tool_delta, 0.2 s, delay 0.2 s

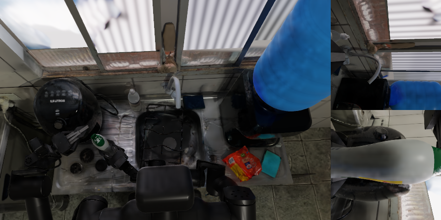R -285 1028 228, -74 1 67, 67 0 74, 36. L -312 852 251, 79 0 61, 61 0 -79, 0. Camera 1211, 0 93 36, 100 0 0

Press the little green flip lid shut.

R500500500500500500464 L499526503500500499500
